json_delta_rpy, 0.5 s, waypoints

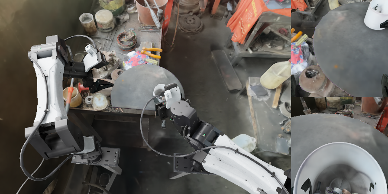R 220 -45 224, 83 44 -34, 47 -88 1, 66. L 258 171 296, 32 -77 -55, -93 -35 -6, 97. Camera -121 -1 853, 46 3 -89, 8 -100 1

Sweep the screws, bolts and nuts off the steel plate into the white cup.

{"right": {"position": {"x": -0.8, "y": 1.3, "z": -1.8}, "rotation": {"roll": 0.0, "pitch": 0.0, "yaw": 0.2}, "grip": 1.00}, "left": {"grip": 1.00}}
